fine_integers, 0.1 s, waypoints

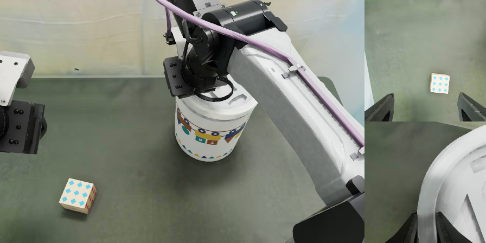R 353 -73 247, 37 11 -92, 27 -96 -1, 17. L 236 194 293, 46 -6 -89, -15 -99 -1, 60. Camera -3 -3 713, 50 -11 -86, -5 -99 10
35330,-7328,24728,-29938,-4057,-6008,1651,23552,19410,29309,30154,-2316,7412,5959

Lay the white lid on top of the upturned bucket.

36018,-7129,24575,-29913,-3876,-6600,1075,23530,19443,29380,30055,-2390,7425,5984
